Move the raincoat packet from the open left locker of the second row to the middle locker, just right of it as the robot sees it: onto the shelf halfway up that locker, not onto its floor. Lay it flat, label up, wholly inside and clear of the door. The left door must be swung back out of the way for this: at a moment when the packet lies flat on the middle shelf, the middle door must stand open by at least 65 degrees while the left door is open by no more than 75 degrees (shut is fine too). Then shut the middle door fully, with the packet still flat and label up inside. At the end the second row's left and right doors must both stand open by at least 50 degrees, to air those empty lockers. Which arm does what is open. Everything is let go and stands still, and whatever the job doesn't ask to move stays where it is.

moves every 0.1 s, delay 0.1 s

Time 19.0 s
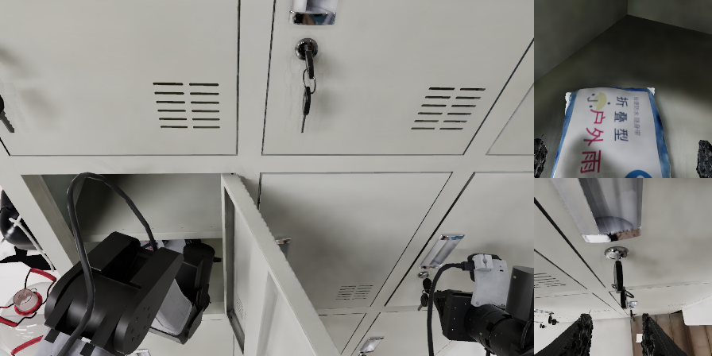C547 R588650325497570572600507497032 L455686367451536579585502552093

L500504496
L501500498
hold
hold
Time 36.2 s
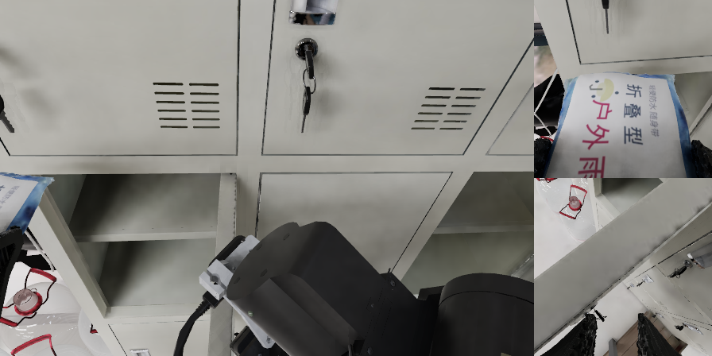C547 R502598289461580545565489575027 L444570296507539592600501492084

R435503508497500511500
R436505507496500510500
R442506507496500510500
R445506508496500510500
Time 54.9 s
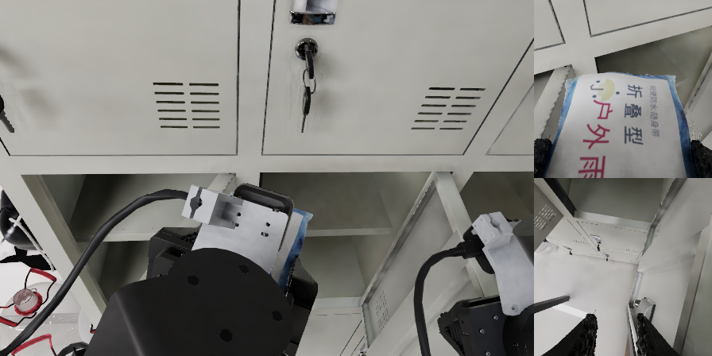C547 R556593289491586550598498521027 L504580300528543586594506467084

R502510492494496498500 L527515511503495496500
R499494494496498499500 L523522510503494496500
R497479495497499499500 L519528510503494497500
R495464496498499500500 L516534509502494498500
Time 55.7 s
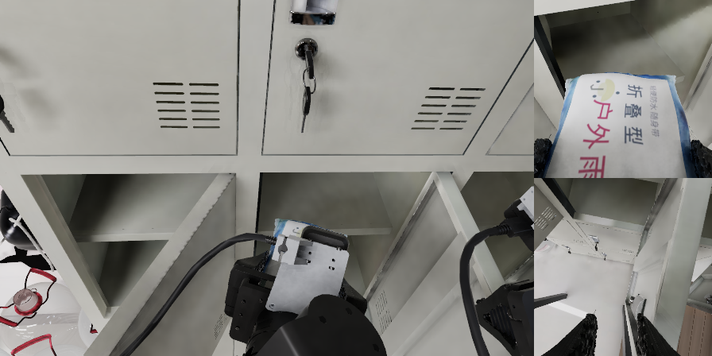C547 R561583289492586550598497522027 L518599306524541588596505472084

R533490500502490502500 L513534508502493498500
R534493501503488502500 L514535508502493498500
R526505502503486502500 L515540507502493499500
R518515503503484503500 L515540507502494499500
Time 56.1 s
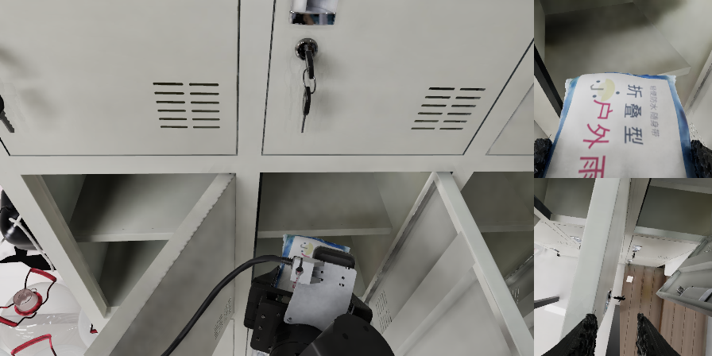C547 R577581290494585552598496518027 L523611308520541589597504476084

R511523503503484503500 L515535508502494498500
R504516505503487503500 L511519506502495497500
R497512509506489503500 L511512506503495497500
R494511510507492502500 L513507506504495496500
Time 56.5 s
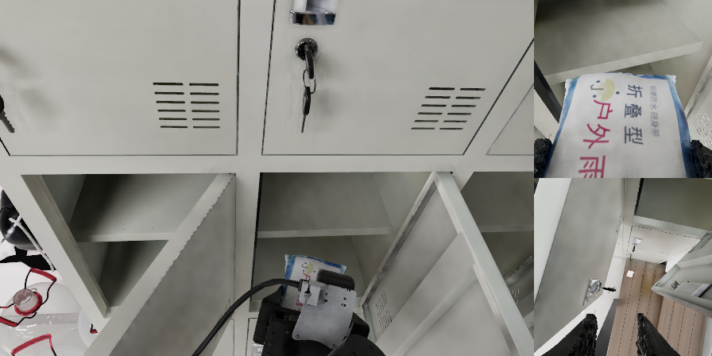C547 R583588288489587549596498526027 L525624310517542589597506479084

R495515509506495503500 L513510506503495497500
R497512509505497503500 L511513504502496499500
R498508511506498503500 L508511504501496500500
R498506511505498502500 L508509504502496499500
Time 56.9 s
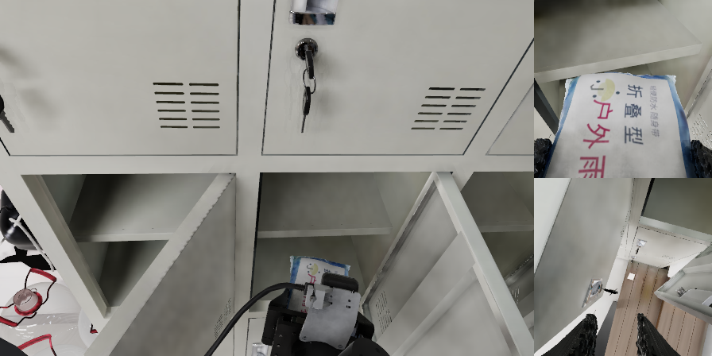C547 R582594288486586549595498531027 L528627311516540590598504480084

R498505510505499502500 L508508503502496499500
R498504509505499502500 L507509502501496500500
R499505509505499502500 L506510502501497501500
R499505508504499503500 L506509502501497501500
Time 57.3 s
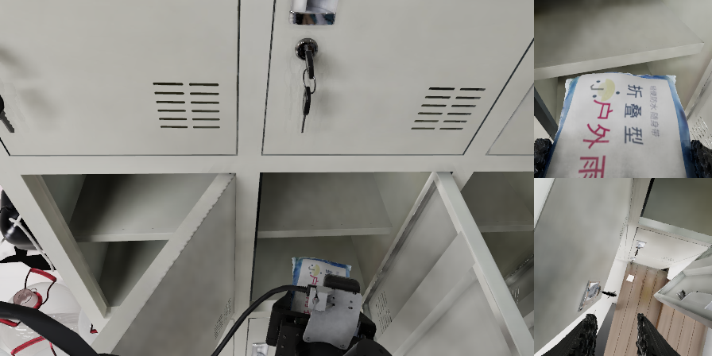C547 R582597289486586550595498531027 L529629312516539591598503482084

R498502508504499503500 L505508501501497501500
R498499508504499503500 L504506500501497501500
R498498508504499503500 L504504500
R498497508504499503500 L504503500
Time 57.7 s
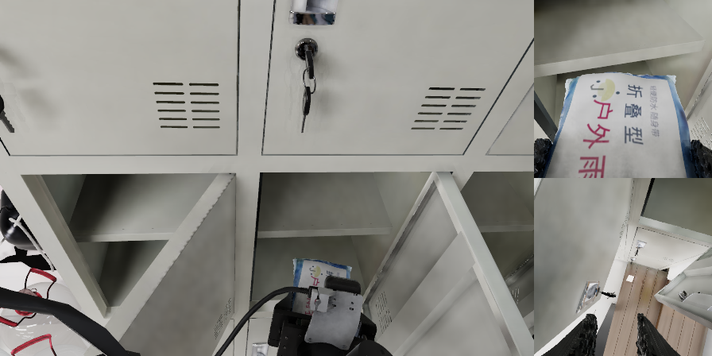C547 R582598289486586550595497531027 L529631312515539591598503482084

R498498507504499503500 L503504500
R498498507504499503500 L503504500
R498498506503500502500 L502504499
R498498504 L500503500
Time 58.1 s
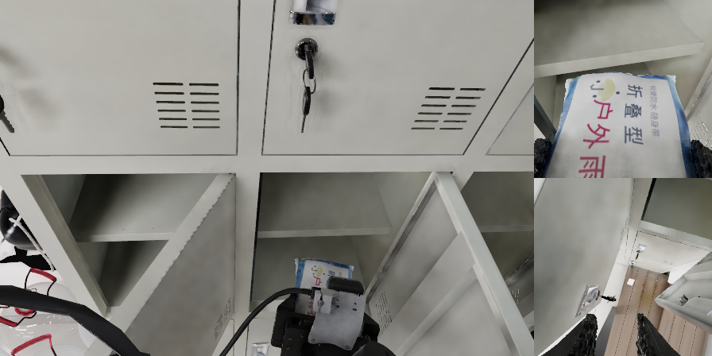C547 R582598290485584551595498532027 L530631312514538591599503483084

R499499503 L499502500
L499502500
L499502500
L499503499
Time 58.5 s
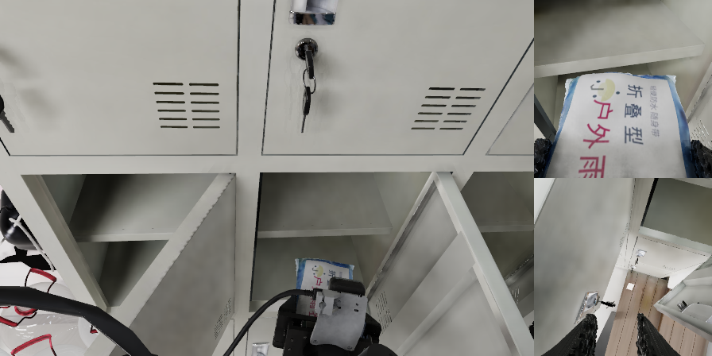C547 R582598291484583553595498532027 L531631312513538592599502485084

L499503499
L499503499
L499503499
L499502499
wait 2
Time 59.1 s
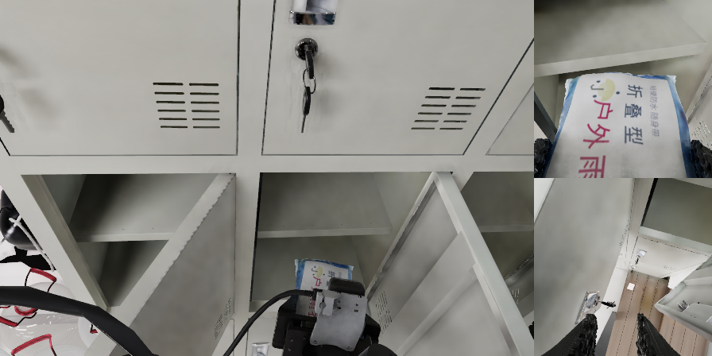C547 R582598291484583553595498532027 L530631312513538592599503485084

hold
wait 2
L503500515500499500500
L505500530500497500500
L507500535
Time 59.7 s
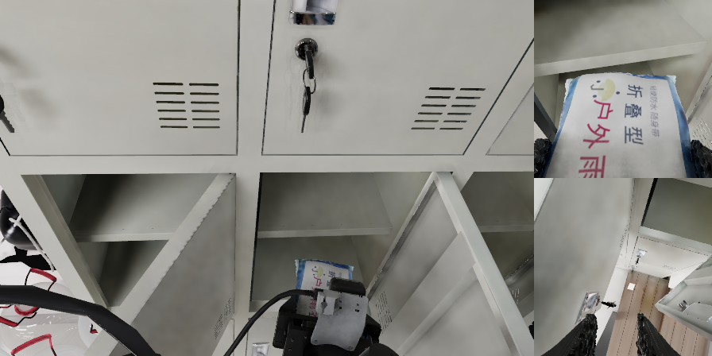C547 R582598291484583553595498531027 L531631314512538592599503485084

L504501542499497500500
L504503542499497502500
L507504538498499503500
L507504538498499503500
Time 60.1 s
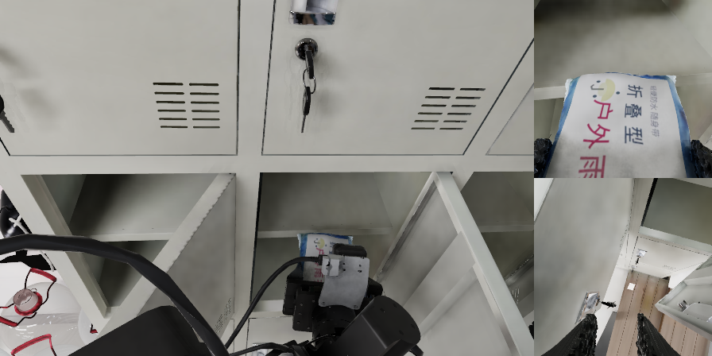C547 R582598291484583553595498531027 L534631327507537593600501492084

L506505539498499503500
L506505538498500503500
L505506540497499503500
L505507541497499504500
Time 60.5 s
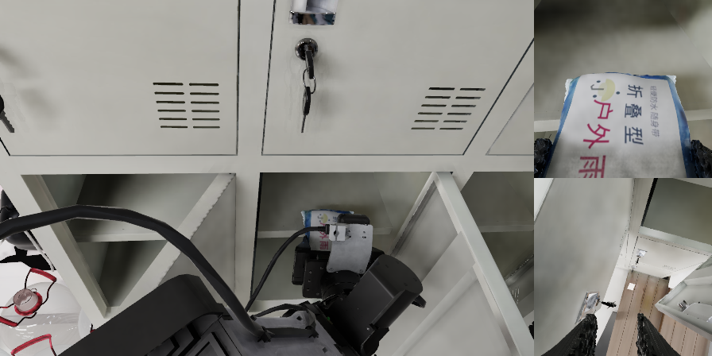C547 R582598291484583553595498531027 L537631339503537593600500497084

L506506538497500503500
L505508538497499504500
L504509539497499504500
L504509536497500504500
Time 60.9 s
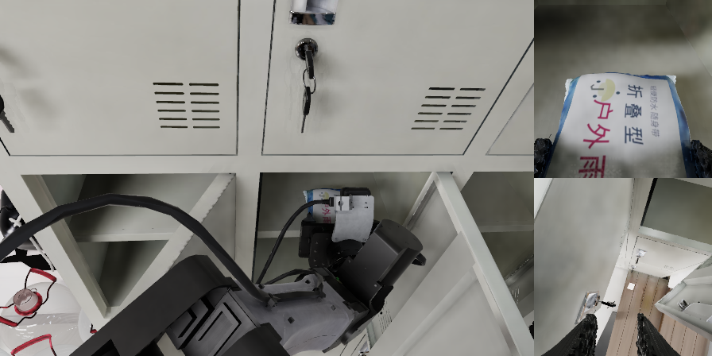C547 R582598291484583553595498531027 L539631352499536593600500501084

L501513531497500504500
L499516526497500504500
L500516522497501504500
L499518518497502504500
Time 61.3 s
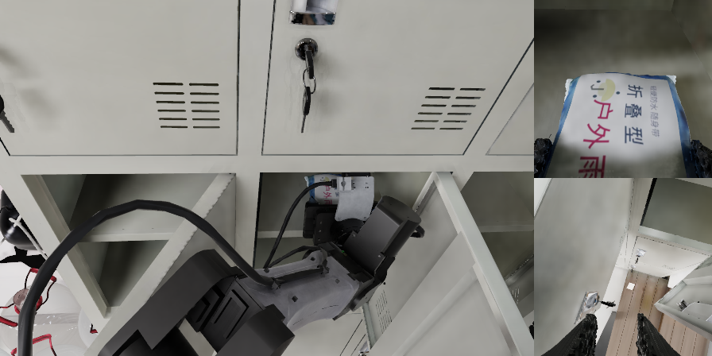C547 R582598291484583553595498531027 L541632361496537593600500504084

L498516515497502503500
L498513514498502502500
L498509511498502502500
L499508510498502502500
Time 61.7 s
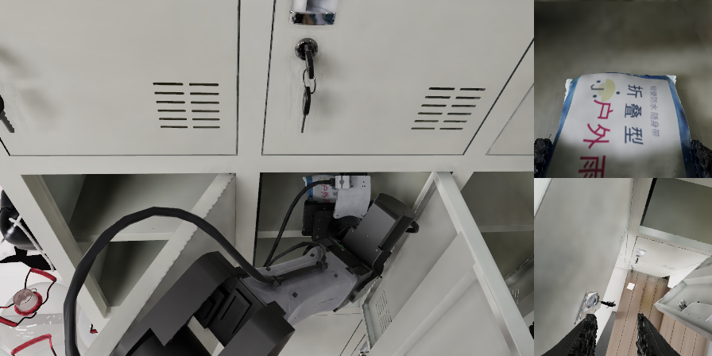C547 R582598291484583553595498531027 L541636365495538592600502505084

L499508510
L499509511
L498511511
L497511511
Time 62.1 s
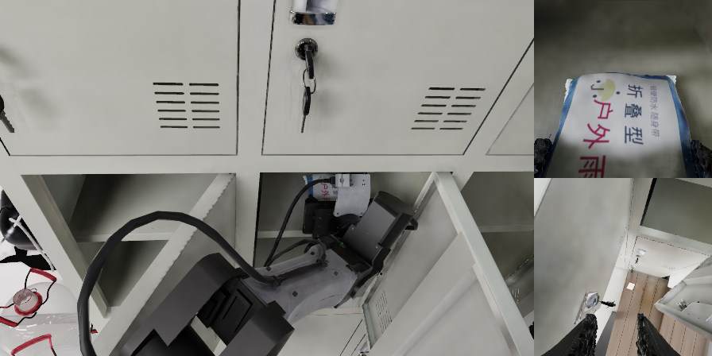C547 R582598291484583553595498531027 L541637367495538592600502505084

L497509509
L498506507
L499504506
L499503505
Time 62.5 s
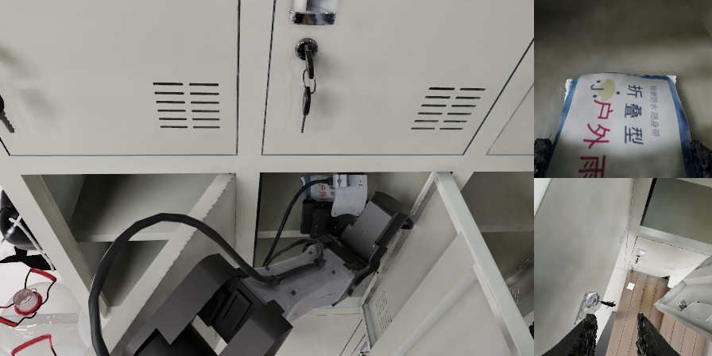C547 R582598291484583553595498531027 L541639368494539592600503505084

L499504505
L499504505
L499504505
L499502504
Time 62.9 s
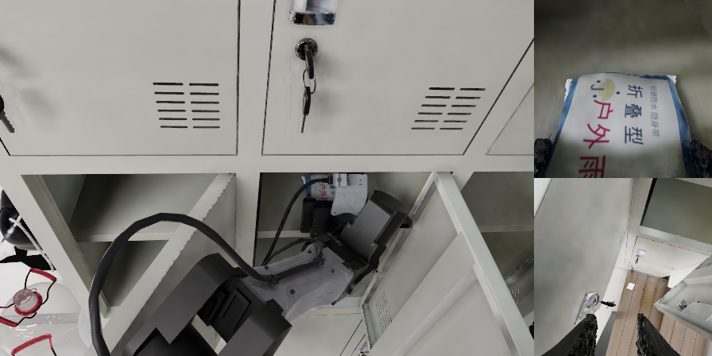C547 R582598291484583553595498531027 L541639368495539592600503504084

L499502502
L500503500
L500503499
L500502499
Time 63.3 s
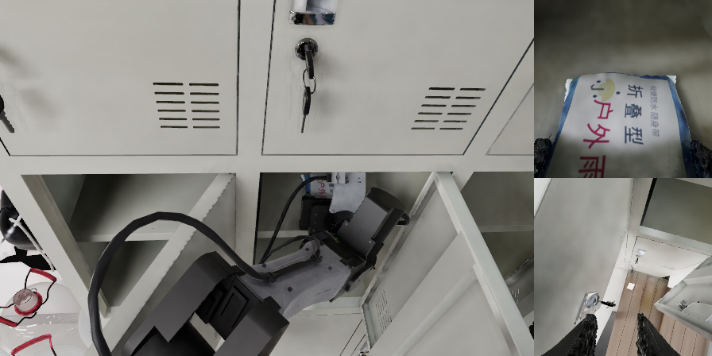C547 R582598291484583553595498531027 L541639369496539592600504503084

L500502499
L500502499
L500502499
L500502499
L500503499
L500503499
L500502499500500500514
L500502499500500500510
L500502499500500500508
L500503499
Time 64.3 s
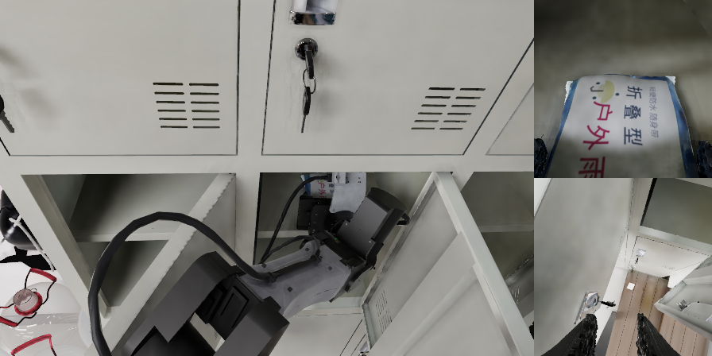C547 R582598291484583553595498531027 L541639369496539592600504503093

L500503499
L500502499
L500496497
L499489496
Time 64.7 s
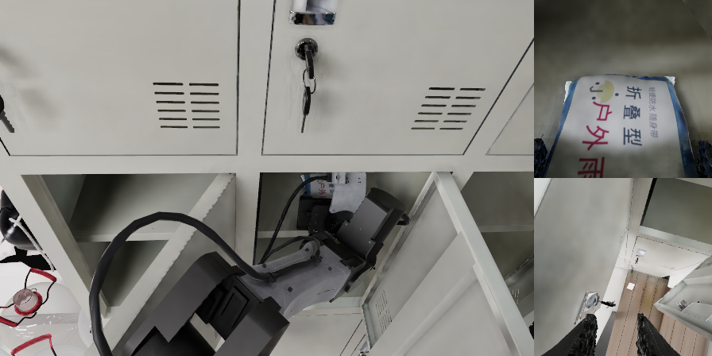C547 R582598291484583553595498531027 L541639369496539592600503503093

L499482492
L499475489
L498472475499501501500
L496470463499502501500
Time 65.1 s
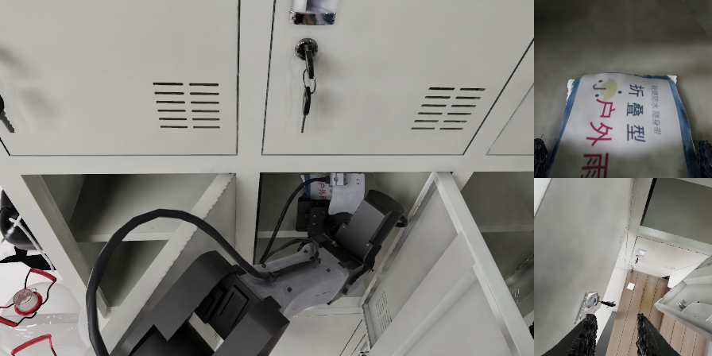C547 R582598291484583553595498531027 L540639368496538592600503503093

L499470467
L504469465501502499500
L504468463503502498500
L500468467503502498500
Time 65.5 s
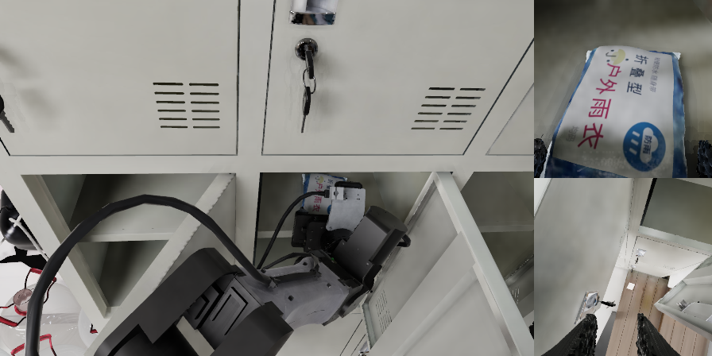C547 R582598291484583553595498531027 L538639358498542591600506500093

L500466465503502497500
L499463464504503496500
L499456469506502494500
L502443471508502491500
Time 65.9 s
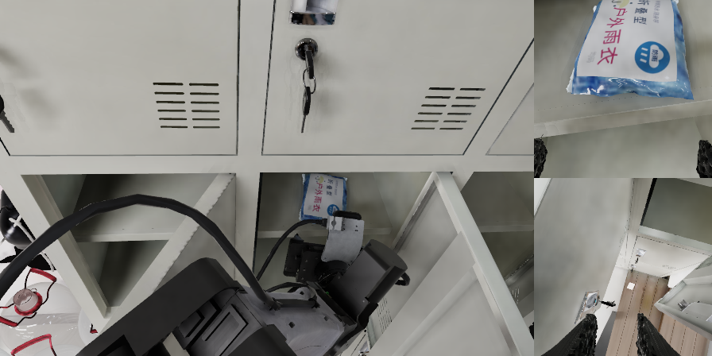C547 R582598291484583553595498531027 L535643344500547588599512494093

L503435471510503489500
L500438471509503490500
L499441469509503490500
L499445469508503491500
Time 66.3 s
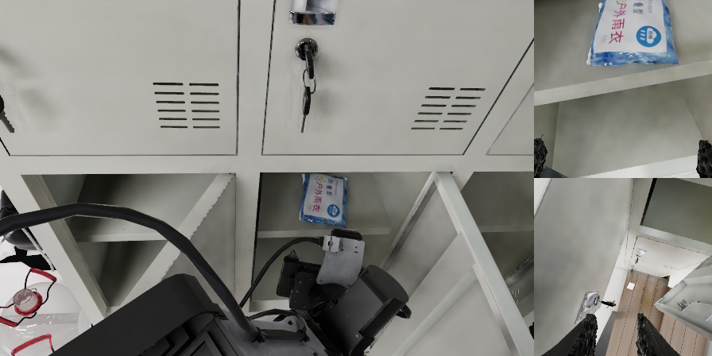C547 R582598291484583553595498531027 L533638333505546589599510489093

L497449470507503491500
L500452480507502492500
L501454485507501491500
L501456487507501492500
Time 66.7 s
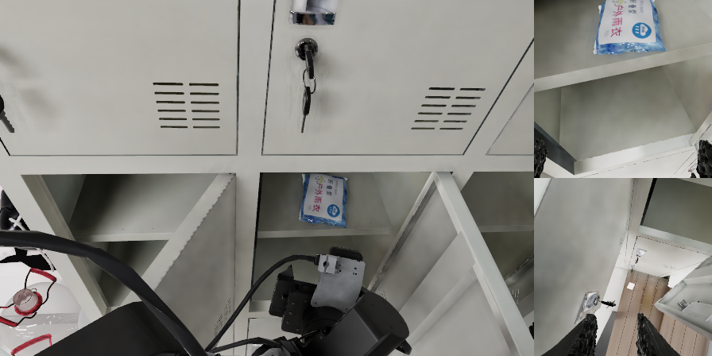C547 R582598291484583553595498531027 L530633323510545589598509484093

L499459485506501493500
L501459486506501493500
L502459490506500492500
L502461492506500492500
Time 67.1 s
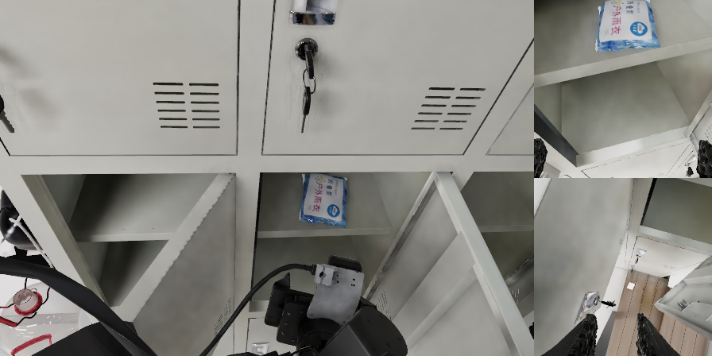C547 R582598291484583553595498531027 L529631318513545589598509482093

L501463493506499493500
L501463492506499493500
L501463492506499493500
L501463494506499493500
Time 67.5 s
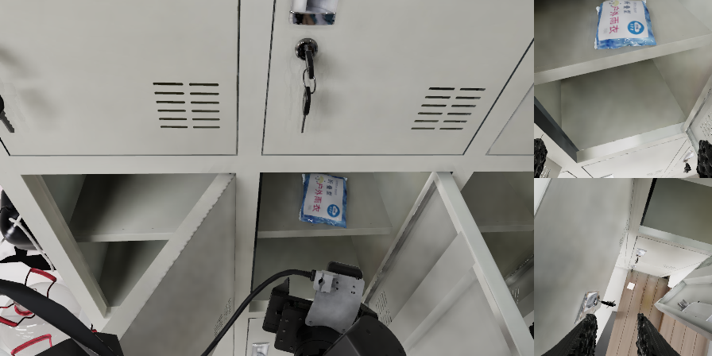C547 R582598291484583553595498531027 L529630315514545588598509480093

L501463497506498492500
L502464500506498492500
L502465501506498493500
L502466501506498493500
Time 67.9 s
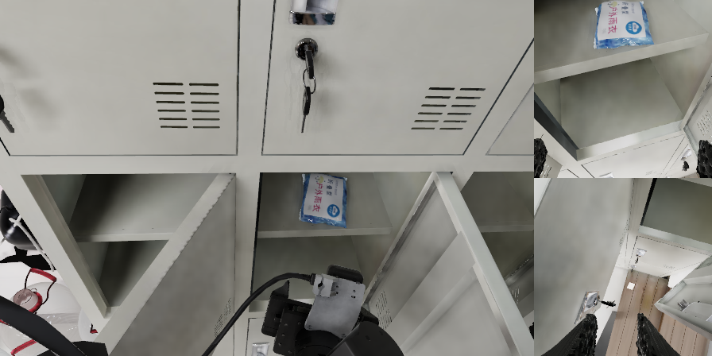C547 R582598291484583553595498531027 L529629314515544588597508479093

L502466500506498493500
L502469501505498493500
L501478501504498495500
L499490501502498498500
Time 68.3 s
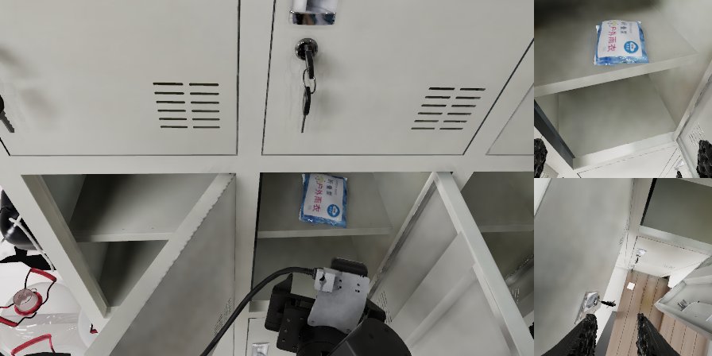C547 R582598291484583553595498531027 L529622314517540590598504480093

hold
hold
hold
hold
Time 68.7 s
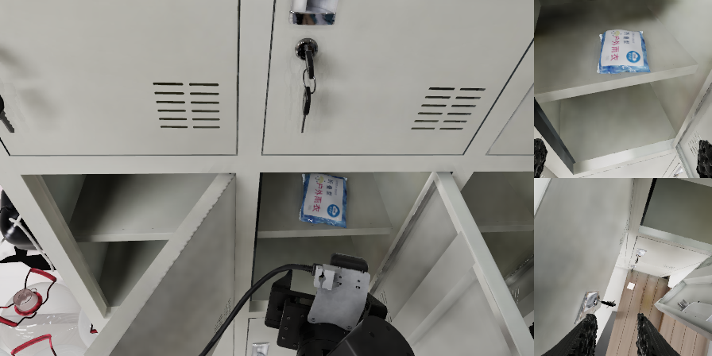C547 R582598291484583553595498531027 L529620314516538591598504482093

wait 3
L501502500
hold
hold
L495488497499502500500
L489474494
L484462491499504500500
L487470492499504500500
L486476490498505502500
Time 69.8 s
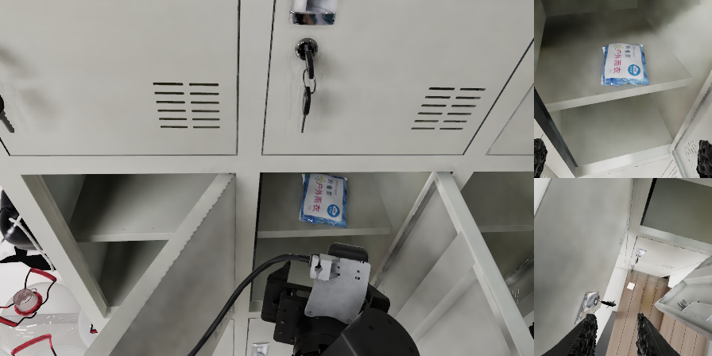C547 R582598291484583553595498531027 L527610313517536592598500481093

L484484489496506505500
L480480487496507507500
L484484491497506506500
L484481492497506506500
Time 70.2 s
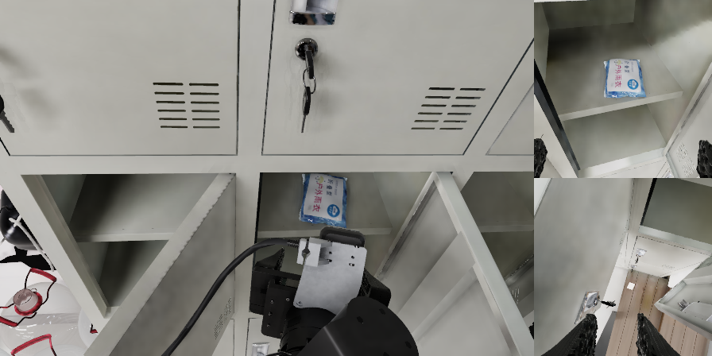C547 R582598291484583553595498531027 L524599310521535591598498478093

L483484492496506507500
L481477490496507507500
L485480493497506505500
R487500500501499501500 L486476493498506505500
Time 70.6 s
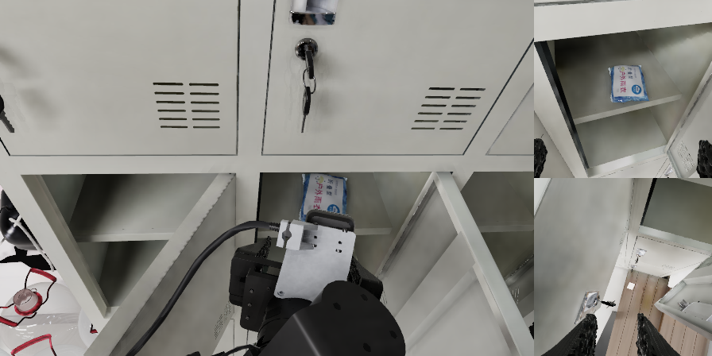C547 R582598291484583553595498531027 L518591307523536590597499476093

R474500499501498501500 L486473494498506505500
R465500500503498501500 L483466492498507505500
R479497503504503500500 L487470495499506503500
R481496508506504502500 L482472494499505503500
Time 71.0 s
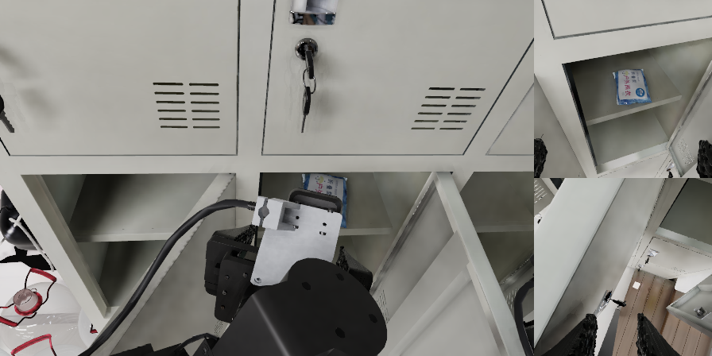C547 R572599289479584550592499540027 L513582305525537589596500473093

R479495514508504503500 L478477494498504504500
R471495516511501503500 L472476492497504505500
R478493516511502503500 L479478494498504503500
R480491520512503504500 L476481494499503503500
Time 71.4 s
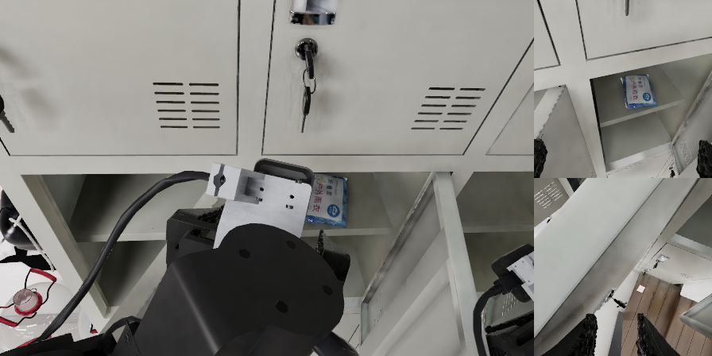C547 R564601288476583550590499544027 L506573304525538589596500473093

R477489525513504505500 L471488495498502504500
R469489527514502506500 L463489494497501504500
R476489525513502506500 L472490495498502503500
R476488529513505506500 L472493494498501503500
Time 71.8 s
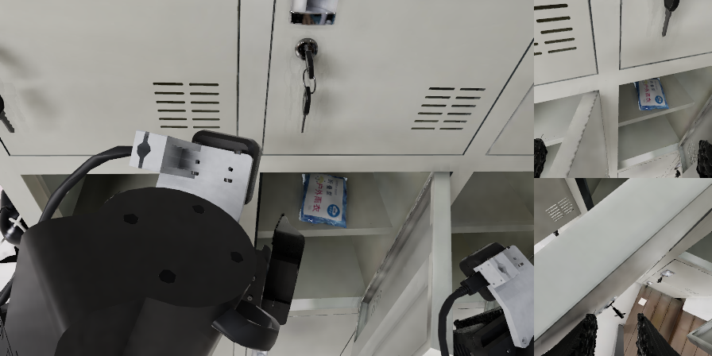C547 R556601290473580554588498547027 L496568303523538590597500475093

R474488533514506506500 L470497495497501504500
R467489535515505507500 L461497496497499504500
R476487531514505507500 L471498496498501503500
R478485535515508508500 L472499495498501503500
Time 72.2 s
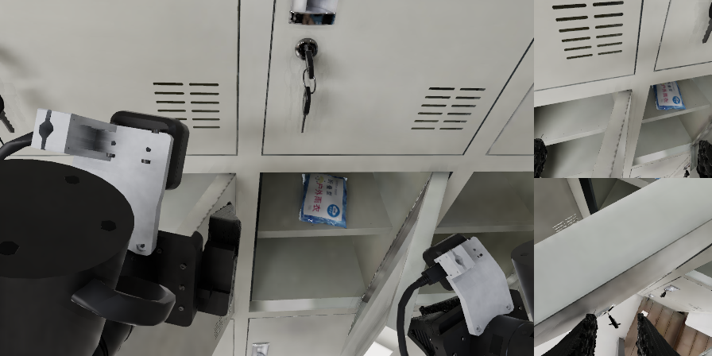C547 R548603295472577558588497547027 L484564302518539590598500480093

R476483538516510508500 L471503495496502504500
R470483542517510509500 L463504495496500504500
R477482536515509509500 L474504495496502504500
R480481539516512509500 L477503494497503503500
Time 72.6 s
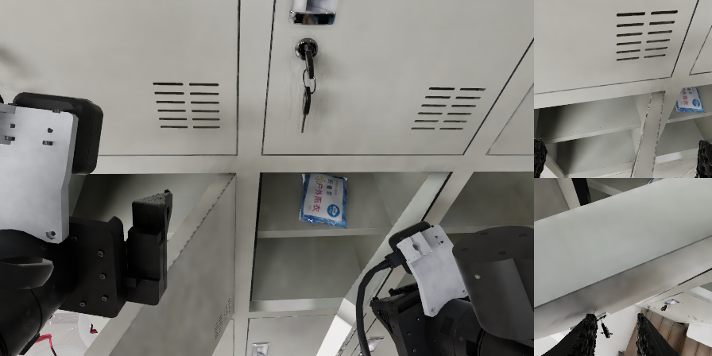C547 R541605302473573563590496544027 L472562301512539591599500487093

R481480541517514509500 L475505495496503504500
R477482546518516509500 L465502495496501503500
R482479539516514509500 L477501494497503503500
R483475544518516510500 L494501495498506502500
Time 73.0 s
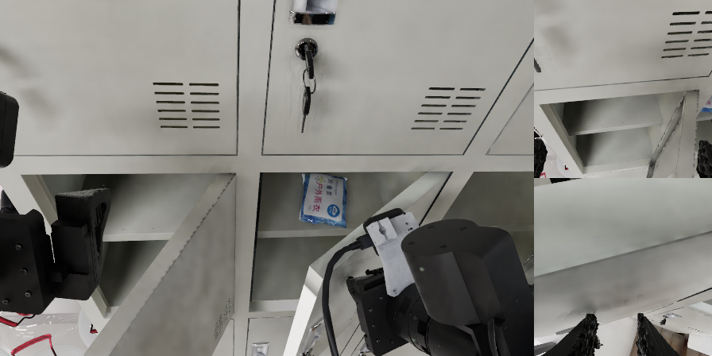C547 R536607309478569569593494536027 L459562301506541591600501493093

R483471550520519510500 L508501497498509502500
R483471547519517510500 L509501499499508501500
R483466548518515510500 L507499500500506501500
R485462545517512511500 L506498500500505501500
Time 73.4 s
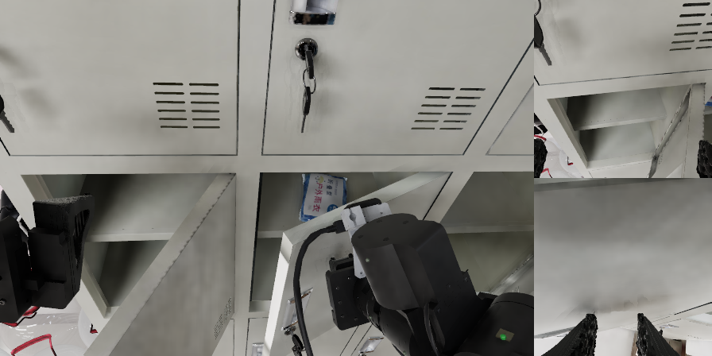C547 R533611318487564575597491525027 L459563300508543590600501490093

R485463542516510510500 L504498500500504501500
R487465539514508510500 L502498501
R490468535512506509500 L501497501
R492469533511506508500 L500498501
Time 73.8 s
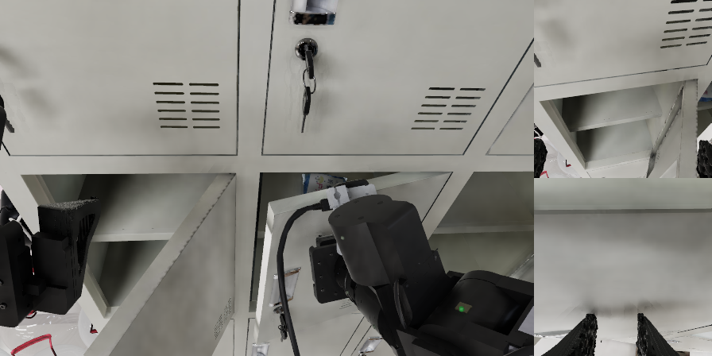C547 R529609325489560579598492520027 L460563299512543589599502486093

R493471529511505508500
R493472527510504508500
R493473526510504507500
R493474527510503507500
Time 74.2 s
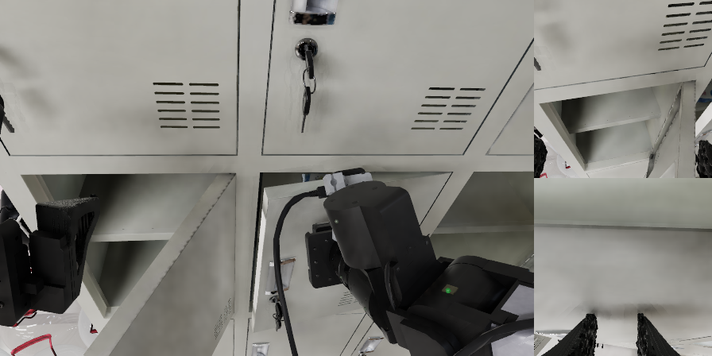C547 R529608329490559580598493518027 L460562299512543589599502486093

R493474527510503507500
R493474525509502507500
R493474522509502506500
R493475520509502506500
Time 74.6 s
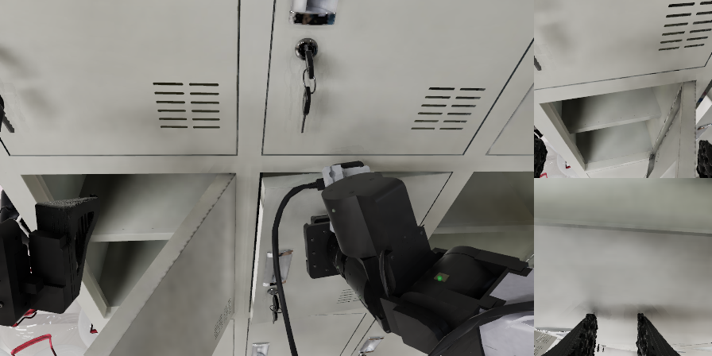C547 R528608331490558581598494516027 L460562299512543589599502486093

R493476518509502506500
R493476518509502506500
R494476517509502506500
R494476517509502506500
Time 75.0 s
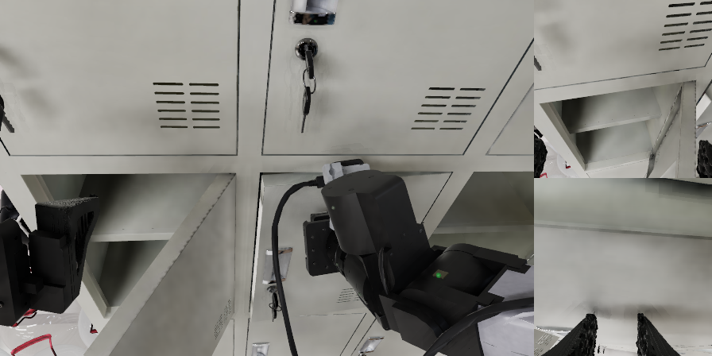C547 R528607332490558581598494516027 L460562299512543589599502486093

R495477516508501505500
R496481512507501504500
R498488507505501503500
R498492505503501502500
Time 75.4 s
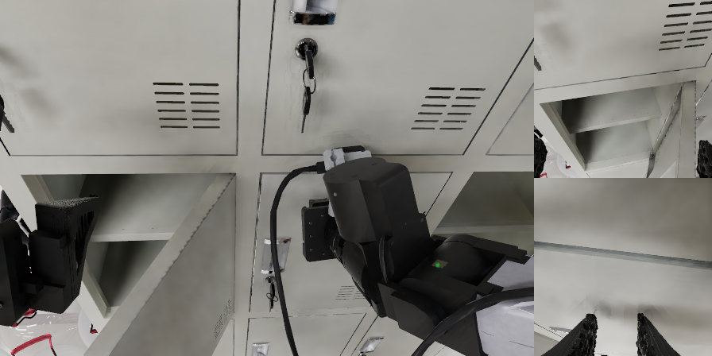C547 R527603335489554583599497515027 L460562299512543589599502486093

R498493505503501502500
R498492505504501502500
R498492505504501502500
R499492505503501502500
R498492505504501502500
R498492505504501502500
R498492505504501502500
R499492505504501502500
R498492505503501502500
R500487491502501501500
R502482478501500501500
R504478468500501501500
R507480468
